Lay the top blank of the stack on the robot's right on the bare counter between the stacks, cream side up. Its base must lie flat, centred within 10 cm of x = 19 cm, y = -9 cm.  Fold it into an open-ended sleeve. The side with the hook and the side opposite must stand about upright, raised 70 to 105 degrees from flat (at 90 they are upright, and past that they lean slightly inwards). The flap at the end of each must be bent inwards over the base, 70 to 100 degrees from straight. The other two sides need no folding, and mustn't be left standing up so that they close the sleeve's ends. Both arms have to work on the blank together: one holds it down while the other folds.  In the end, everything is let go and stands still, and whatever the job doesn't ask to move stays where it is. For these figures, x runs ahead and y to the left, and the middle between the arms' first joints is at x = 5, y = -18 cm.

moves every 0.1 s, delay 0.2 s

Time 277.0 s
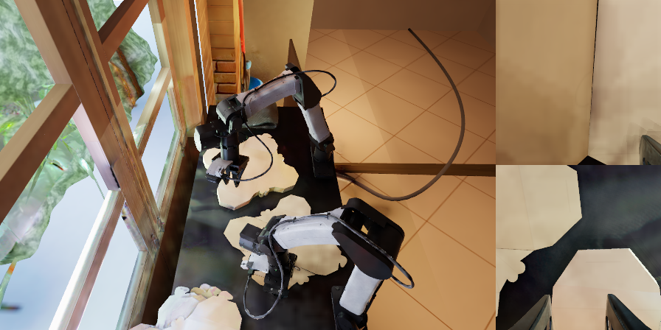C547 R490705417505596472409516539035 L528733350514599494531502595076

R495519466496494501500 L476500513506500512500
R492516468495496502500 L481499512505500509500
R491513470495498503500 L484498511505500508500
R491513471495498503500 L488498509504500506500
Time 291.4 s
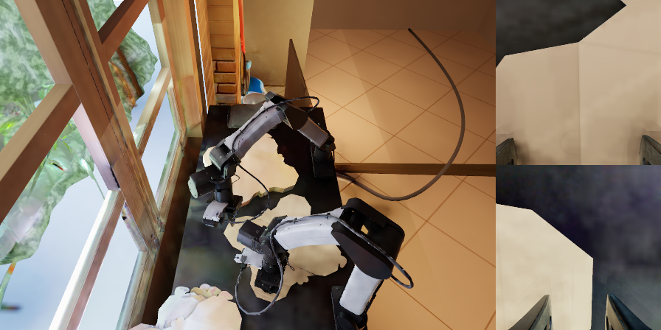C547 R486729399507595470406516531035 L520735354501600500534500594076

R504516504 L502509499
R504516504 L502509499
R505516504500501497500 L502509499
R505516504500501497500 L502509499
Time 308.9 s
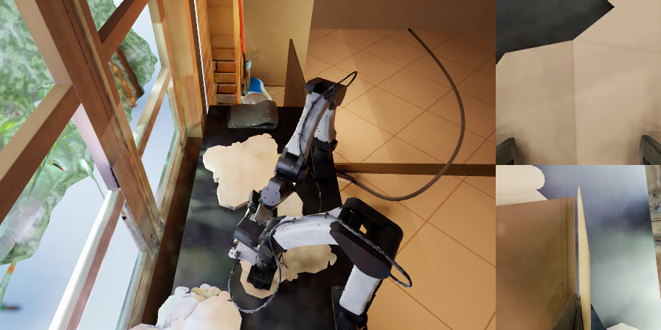C547 R500721396436574483424440523002 L513735358490599505534499594076

R502497499501501502499 L528519487495499487500
R502497500 L528519488495499487500
R501496500 L528520487495499487500
R501497500 L528520487495499487500
R501497500 L528520487495499487500
R502496500500501501519 L528520487495499487500
R502495500500501501519 L528520487495499487500
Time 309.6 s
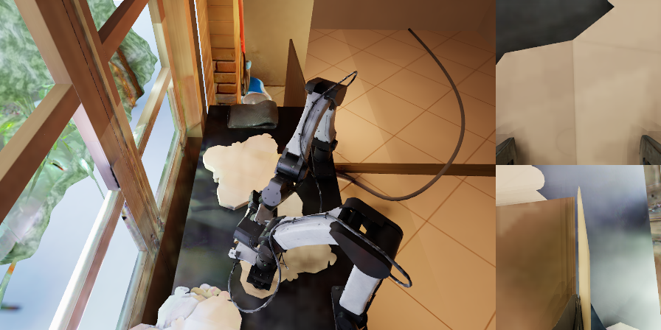C547 R500721396435574483424439523002 L513735358490599504534499594076

R513483497500501501520 L528520487495499487500
R524476495502501499507 L528520487495499487500
R534467493503501497500 L528519487495499487500
R538465497505502496500 L528519487495499487500
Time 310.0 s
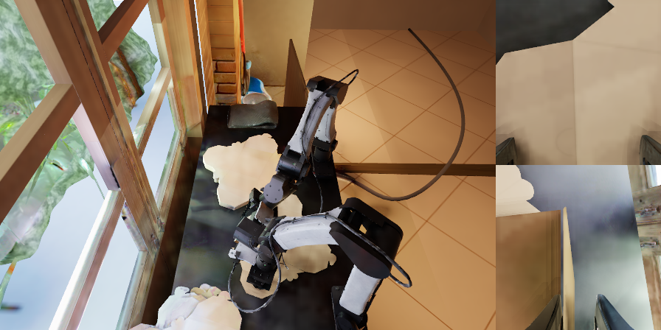C547 R501714393432570480427436525026 L513735358490599504534499594076

R532478507507503494500 L528519487495499487500
R526494514510504493500 L528519487495499487500
R509504522510504487493 L528519487495499487500
R497504525508503482493 L528518487495499487500
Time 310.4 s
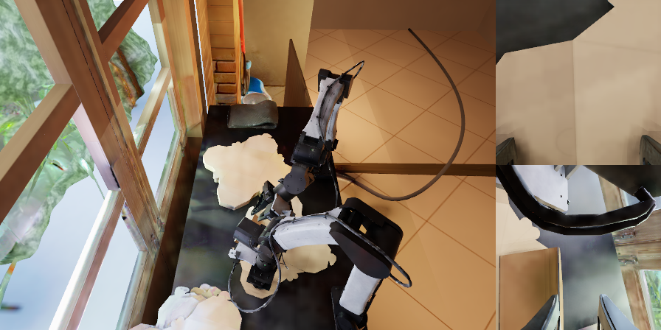C547 R509698386430567474428436527026 L513735358490599504534499594076

R496507521506502483495 L528518487495499487500
R501513518506501485500 L528517487495499487500
R512521514508499487500 L528517487495499487500
R515522510508498488500 L528516487495499487500
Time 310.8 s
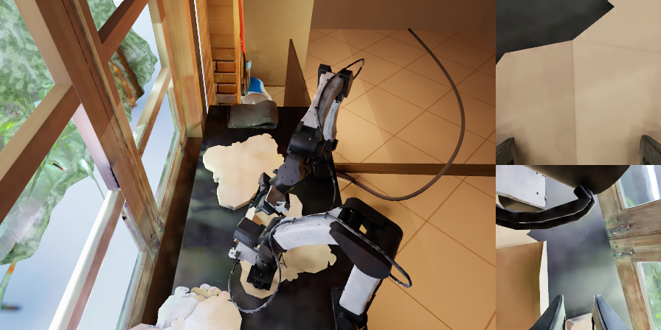C547 R505693390433571477426440531019 L513735358490599504534499594076

R514520509507499490500 L528516487495499487500
R512519508506499491500 L528516487495499487500
R510517507506500492500 L528515487495499487500
R508514506505500493500 L528515487495499487500
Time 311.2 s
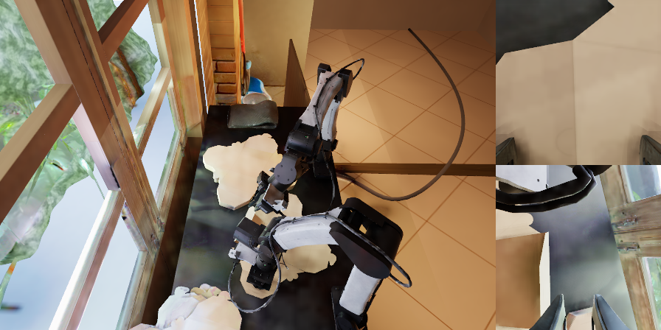C547 R507695391437574478423443528019 L513735358490599504534499594076

R505512505504500495500 L528514488495499487500
R503511503503500497500 L528514487495499487500
R501509503503500498500 L528514487495499487500
R500508502 L528514487495499487500
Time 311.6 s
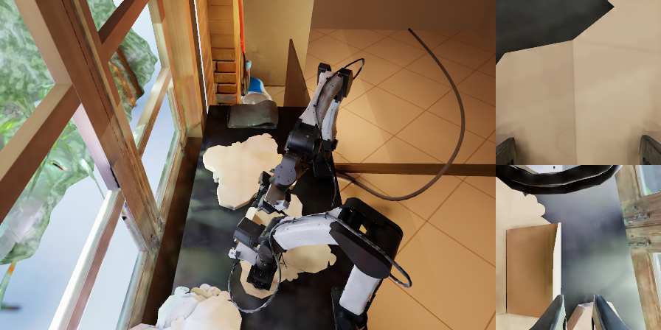C547 R509697392441578479420446526019 L513735358490599504534499594076

R499507501 L528514488495499487500
R499504501 L528514487495499487500
L528514487495499487500
L528514487495499487500
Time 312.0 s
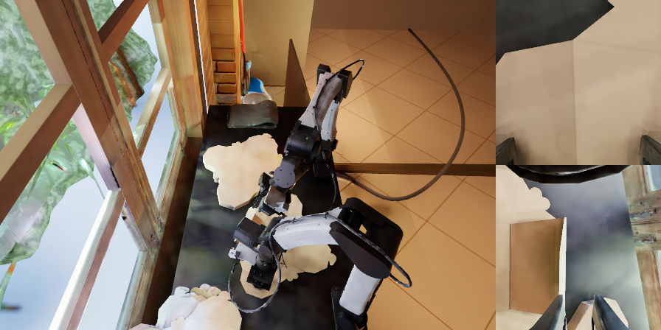C547 R509698392442579481419447525019 L513735358490599504534499594076

L528514487495499487500
R490503503498501497500 L528514487495499487500
R481505506497502493500 L528515487495499487500
R473508507496503489493 L528514487495499487500
R469508507495503487493 L528514487495499487500
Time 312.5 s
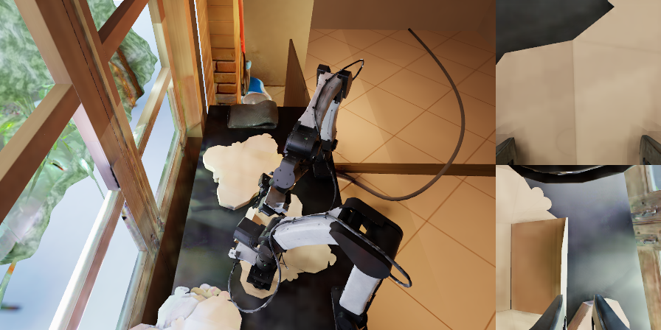C547 R508699393444581481418449527019 L513735358490599504534499594076

R476508504494500486495 L528515487495499487500
R484509502494497486500 L528515487495499487500
R488510502495496486500 L528515487495499487500
R489511501495495485500 L528515487495499487500
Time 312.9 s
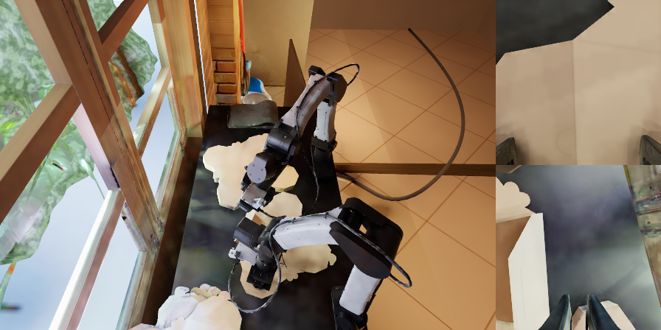C547 R498702397451585481415460535012 L513735358490599504534499594076

R490514501494495485500 L528514487495499487500
R491517501494495484500 L528514487495499487500
R493519501494495484500 L528514487495499487500
R493519500493495484500 L528514487495499487500
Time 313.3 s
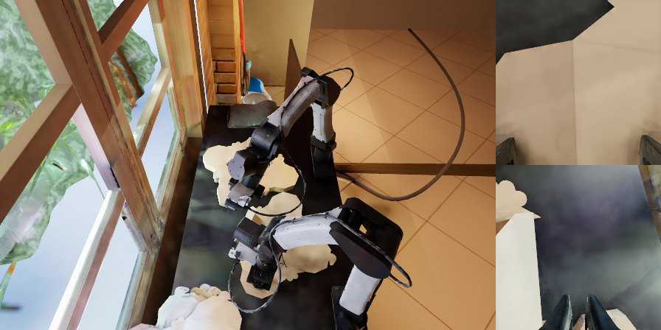C547 R493706398463590476411474537012 L513735358490599504534499594076

R494519499493495484495 L528514487495499487500
R496518499493495484495 L528514487495499487500
R497519498492495484493 L528514487495499487500
R499519499492495484500 L528514487495499487500
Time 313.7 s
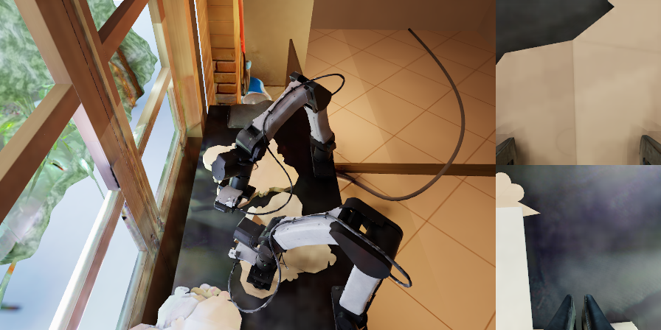C547 R489713400477593471408490538006 L513735358490599504534499594076

R502518498492496484500 L528514487495499487500
R504517497492496483500 L528514487495499487500
R506516496492496483500 L528514487495499487500
R507516496492496483500 L528514487495499487500
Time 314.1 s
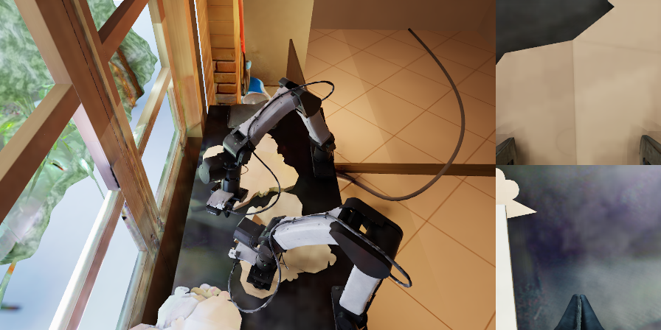C547 R486721400492593465408507539000 L513735358490599504534499594076

R510519497491496479500 L528514487495499487500
R514523496489496476500 L528515487495499487500
R518518495489496476500 L528514487495499487500
R524513494490496478500 L528514488495499487500
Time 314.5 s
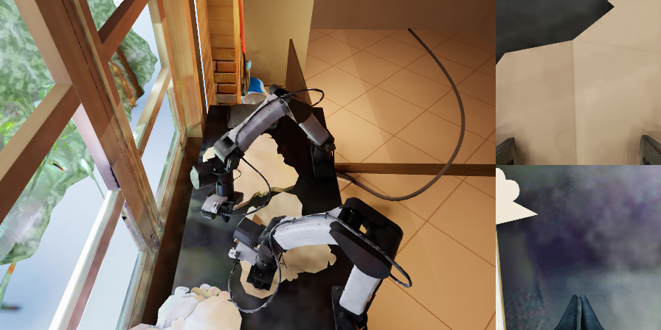C547 R485727399507591459411524537000 L513735358490599504534499594076

R526502492492496484500 L528514487495499487500
R526495490493497490500 L528515487495499487500
R525493490495497493500 L528515487495499487500
R527494492496498494500 L528514487495499487500
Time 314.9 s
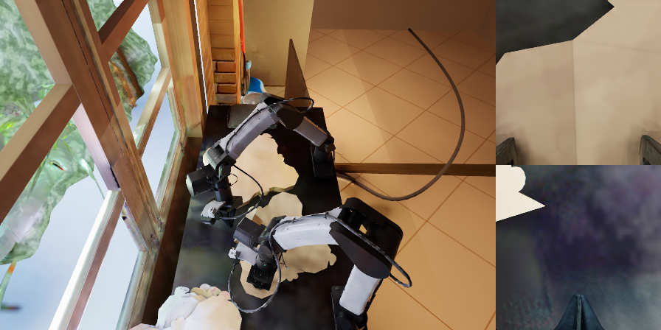C547 R489732399521586454415539535000 L513735358490599504534499594076

R528488490497498497500 L528515487495499487500
R528481488497498500500 L528515487495499487500
R524472485496498505500 L528515487495499487500
R521468485496499509500 L528515487495499487500
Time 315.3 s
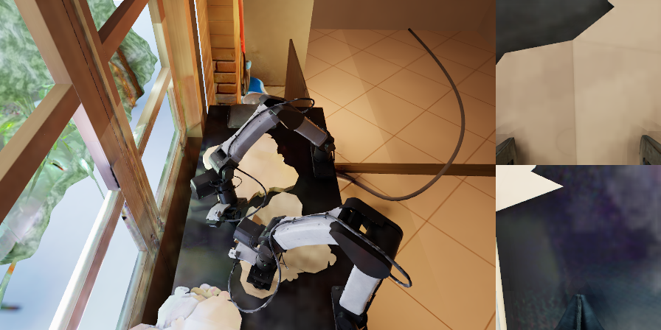C547 R497735399527586456418544536000 L513735358490599504534499594076

R521470486498499511500 L528515487495499487500
R520475488500500511500 L528515487495499487500
R515481491501500509500 L528515487495499487500
R512485494501500508500 L528515487495499487500
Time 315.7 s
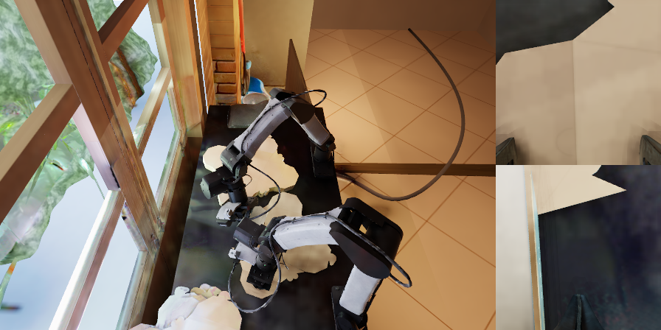C547 R503728395521587455414539534000 L513735358490599504534499594076

R509487496501501508500 L528515487495499487500
R510488497500500508500 L528515487495499487500
R510486495500500508500 L528516487495499487500
R507486495499500507500 L528516487495499487500
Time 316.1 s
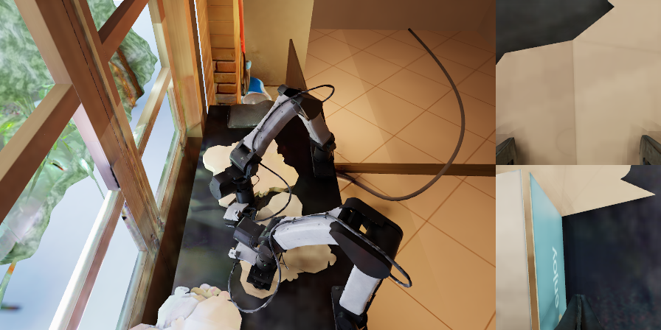C547 R507726393517589458413533535000 L513735358490599504534499594076

R506487496499500507500 L528516487495499487500
R507488497500500508500 L528516487495499487500
R506488497500499507500 L528516487495499487500
R505487496499499507500 L528516487495499487500
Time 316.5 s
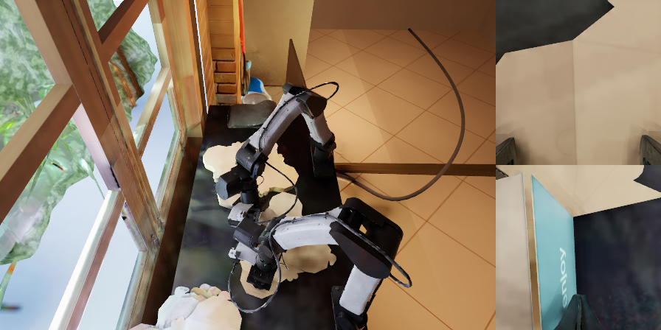C547 R509726393513590459411530536000 L513735358490599504534499594076

R504487497499499507500 L528516487495499487500
R503488498499500506500 L528516487495499487500
R503488498498500505500 L528516487495499487500
R502489498498499505500 L528516487495499487500
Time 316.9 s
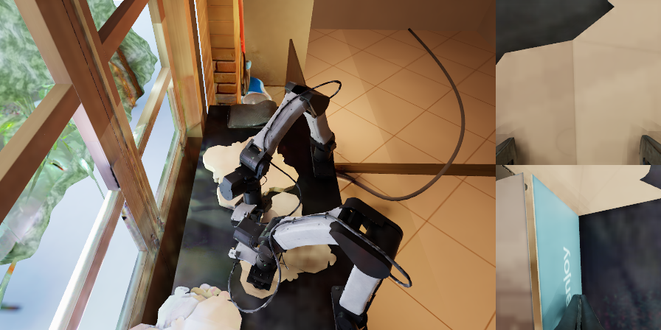C547 R510725392511591460410526536000 L513735358490599504535499594076

R502490499498499504500 L528516487495499487500
R502490499498499504500 L528516487495499487500
R502490499498499504500 L528516487495499487500
R501490498498499504500 L528516488495499487500
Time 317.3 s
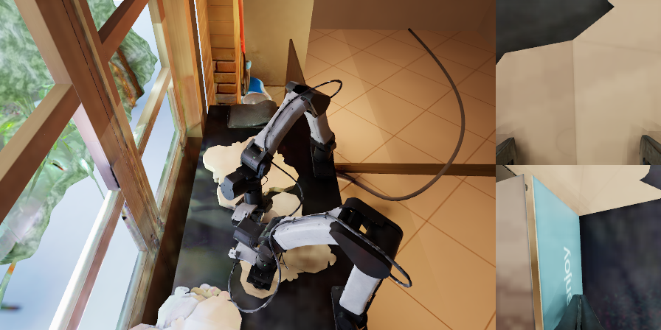C547 R510725392510591460410526536000 L513735358490599504535499594076

R500493498498499503500 L528516487495499487500
R500498499 L528516487495499487500
R500502501 L528516487495499487500
R500503501 L528516487495499487500
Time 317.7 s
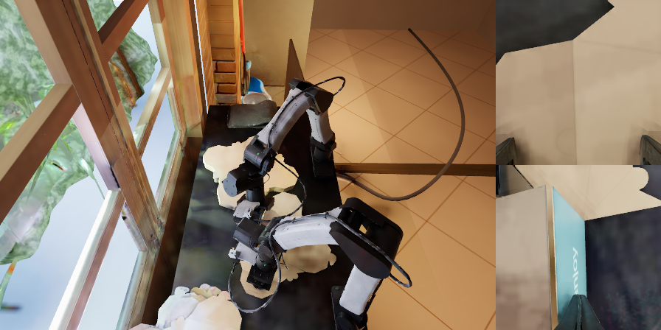C547 R510722391507591458409523535000 L513735358490599504535499594076

L528516487495499487500
L528516487495499487500
R488484505 L528516487495499487500
R476467509 L528516487495499487500
R479447506502500503514 L528516487495499487500
R488436503503500504505 L528516487495499487500
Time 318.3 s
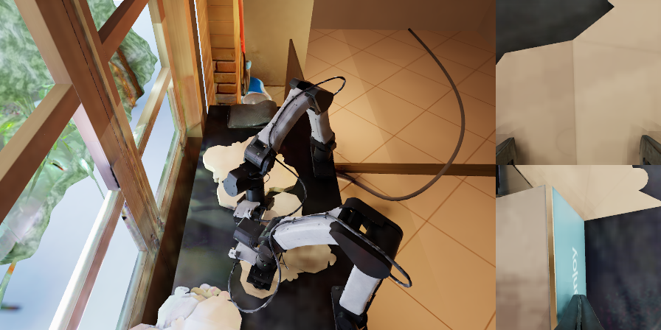C547 R509719391507591458409523534000 L513735358490599504535499594076

R516454501506499503505 L528516487495499487500
R536468500508499502500 L528516487495499487500
R544478496507499503505 L528516487495499487500
R545488494506501503507 L528516487495499487500
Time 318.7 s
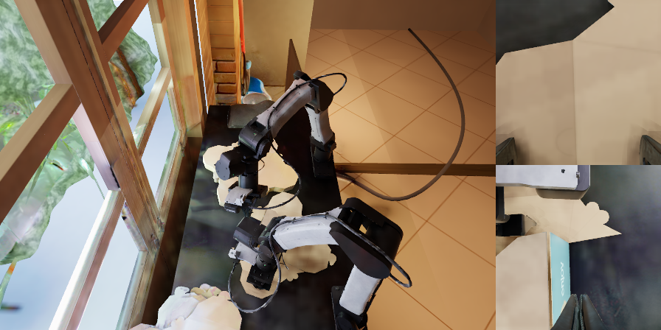C547 R506703389499591458407515534005 L513735358490599504535499594076

R542499496507504503507 L528516488495499487500
R539504496507505503500 L528516487495499487500
R536503492505505505507 L528516487495499487500
R535500489503505506507 L528516487495499487500
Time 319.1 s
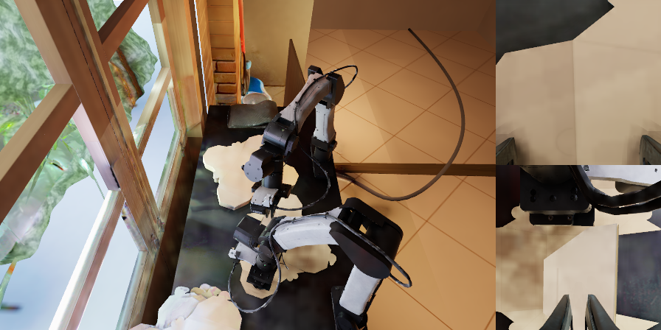C547 R523700385497593462405510531012 L513735358490599504535499594076

R532497487502506507500 L528516487495499487500
R531497486501506508506 L528517487495499487500
R531500486501506508506 L528517488495499487500
R530502487501506508500 L528517487495499487500
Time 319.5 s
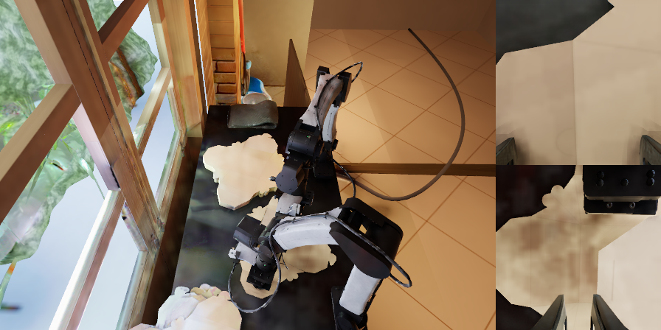C547 R535701382494594466405504530019 L513735358490599504535499594076

R528507487501506508506 L528517487495499487500
R527513487501506508506 L528517487495499487500
R525519488501506508500 L528517487495499487500
R523526488501506508500 L528517487495499487500
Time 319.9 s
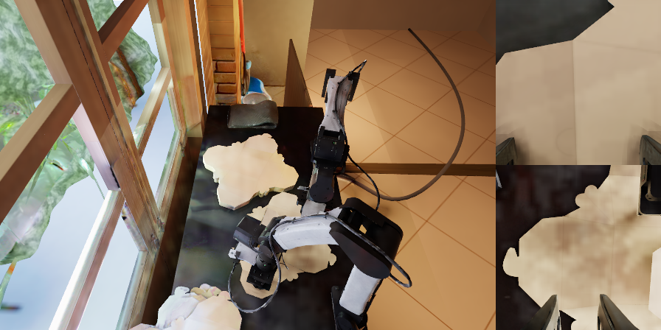C547 R549702378488594468405498530027 L513735358490599504535499594076

R521531487502506508500 L528517487495499487500
R518535488502507507500 L528517487495499487500
R510531490503506505500 L528517487495499487500
R507529492503506505508 L528517488495499487500
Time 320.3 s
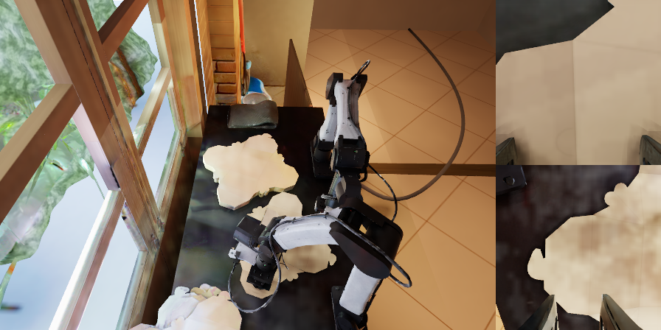C547 R559707375482593468405492530029 L513735358490599504535499594076

R505524492502506505508 L528517487495499487500
R506524493502505505500 L528517487495499487500
R506523494502504504500 L528517487495499487500
R503523496503504504500 L528517487495499487500
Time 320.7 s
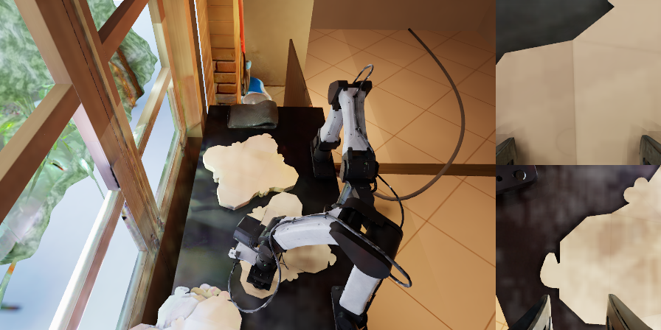C547 R565713372478592469406488532036 L513735358490599504535499594076

R501521497503503504500 L528516487495499487500
R501521498503503504500 L528516487495499487500
R502520498503503504500 L528516487495499487500
R502520498503503504500 L528516487495499487500
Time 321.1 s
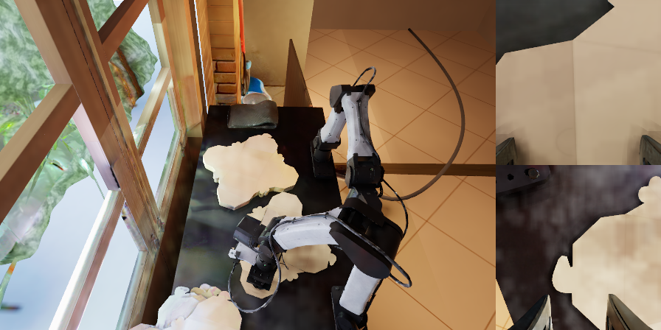C547 R567715371476592469406487532036 L513735358490599504535499594076

R501521499504503504500 L528516487495499487500
R498518499503503503500 L528516487495499487500
R496516500503503503500 L528516488495499487500
R495514500503503503500 L528516487495499487500
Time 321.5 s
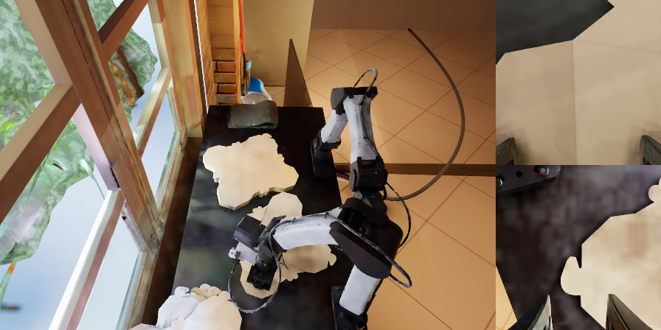C547 R569717370475592469407486533036 L513735358490599504535499594076

R495514501503502503500 L528516487495499487500
R496514501503502503500 L528516487495499487500
R496514501503502503500 L528516487495499487500
R496513502503502502500 L529516487495499487500
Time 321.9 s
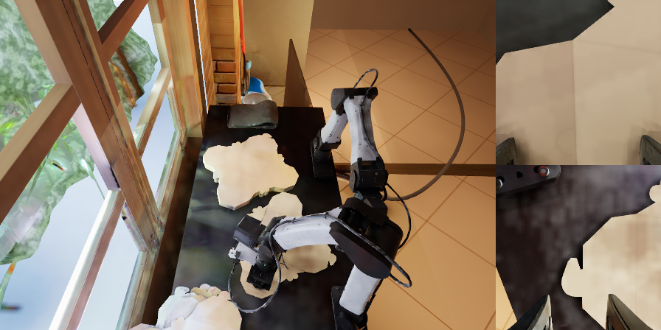C547 R569718370475592469407485533036 L513735358490599504535499594076

R498508502503501501500 L528516487495499487500
R499503501 L528516487495499487500
L528516487495499487500
L528515487495499487500
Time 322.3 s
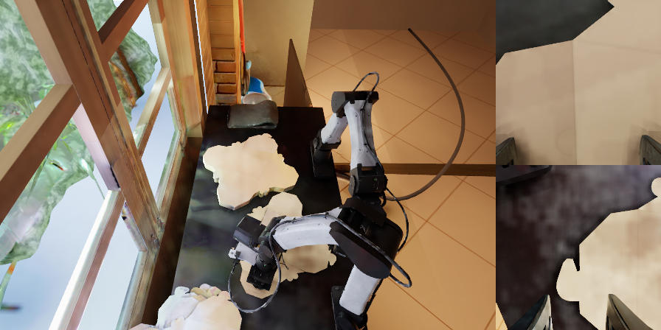C547 R568721370473592472407483534036 L513735358490599504535499594076

L528515488495499487500
L528515487495499487500
L528515487495499487500
L528515487495499487500
R501501500 L528515487495499487500
R501504500 L528515487495499487500
R502507501 L528515487495499487500
R502509501 L528515487495499487500
R503511501 L528515487495499487500
R503513502 L528515487495499487500
R503512502 L528515488495499487500
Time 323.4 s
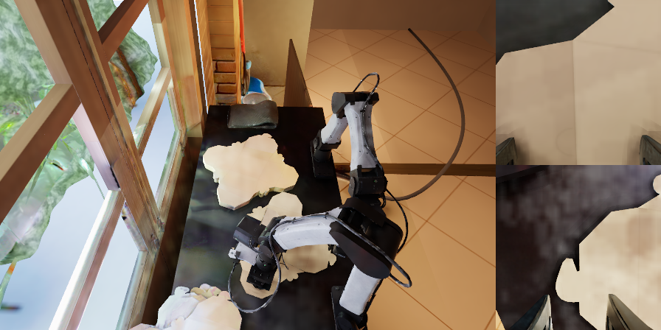C547 R568722370472592473408482534036 L513735358490599504535499594076

R502512501 L528515487495499487500
R501512500 L528515487495499487500
R501513500 L528515487495499487500
R501514500 L528515487495499487500
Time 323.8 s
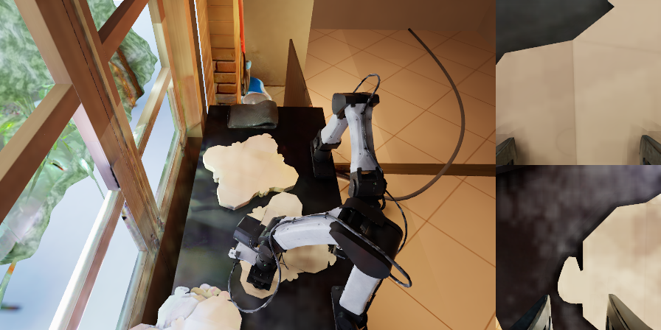C547 R569725371473592473408482534036 L513735358490599504535499594076

R501514500 L528515487495499487500
R501512500 L528515488495499487500
R501512500 L528515487495499487500
R501512500 L528515487495499487500
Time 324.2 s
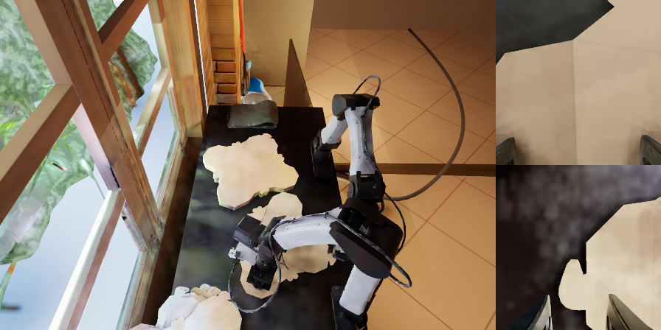C547 R569728371473592473408482534036 L513735358490599504535499594076

R501512500 L528515487495499487500
R501512501 L528515487495499487500
R501511500 L528515487495499487500
R501511500 L528515487495499487500
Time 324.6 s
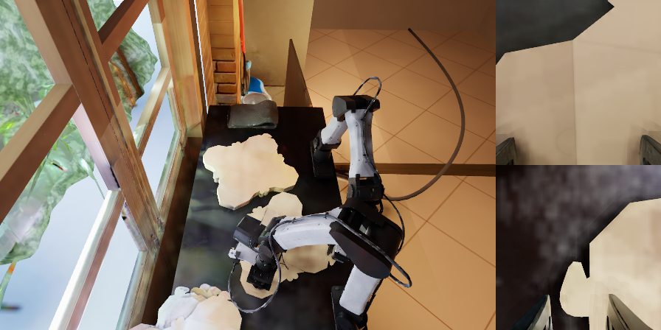C547 R569730371473592473408482534036 L513735358490599504535499594076

R501511500 L528515487495499487500
R501511501 L528515487495499487500
R501511501 L528515488495499487500
R501511501 L528515487495499487500
